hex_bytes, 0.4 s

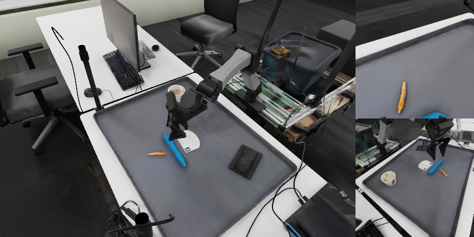R -20 677 565, -78 61 -11, -15 -2 99, 74. Camera 799, 1 73 69, 100 -2 0

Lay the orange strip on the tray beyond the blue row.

8038047F78007FF801001
